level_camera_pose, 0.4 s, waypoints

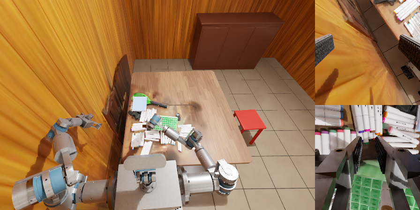R -109 1220 707, -16 86 48, -1 -49 87, 20. L -448 866 550, -2 83 56, 83 32 -46, 93. Camera 1325, -1 78 62, 100 1 0
R473805427484586548499451587020 L388716388498583556583532454093

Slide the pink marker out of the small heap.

R473817434487587548486450586021 L388717387
